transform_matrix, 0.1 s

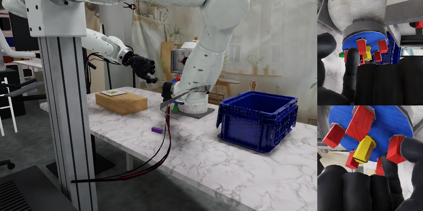R 478 -64 110, 78 12 -61, -3 -98 -22, 15, tips -10 -145 193, -1 -159 184, -30 -138 94, -13 -136 83, 2 -128 80. L 465 81 191, 74 4 -67, 5 -100 -1, 25, tips -32 150 185, -21 173 181, -29 139 86, -18 136 76, 1 130 70. Camera -291 -662 371, 70 65 -29, 68 -73 0
right matrix: 0.622 -0.026 0.783 0.478 -0.187 -0.975 0.116 -0.064 0.761 -0.219 -0.611 0.110; gripper: 0.015; thumb: -0.010 -0.145 0.193; index: -0.001 -0.159 0.184; middle: -0.030 -0.138 0.094; ring: -0.013 -0.136 0.083; little: 0.002 -0.128 0.080
left matrix: 0.670 0.050 0.741 0.465 0.028 -0.999 0.042 0.081 0.742 -0.008 -0.671 0.191; gripper: 0.025; thumb: -0.032 0.150 0.185; index: -0.021 0.173 0.181; middle: -0.029 0.139 0.086; ring: -0.018 0.136 0.076; little: 0.001 0.130 0.070

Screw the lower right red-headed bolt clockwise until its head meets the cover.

right matrix: 0.595 -0.124 0.794 0.481 -0.437 -0.879 0.190 -0.064 0.674 -0.460 -0.578 0.110; gripper: 0.000
left matrix: 0.670 0.050 0.741 0.465 0.028 -0.999 0.042 0.081 0.742 -0.007 -0.670 0.191; gripper: 0.029; index: -0.021 0.172 0.180
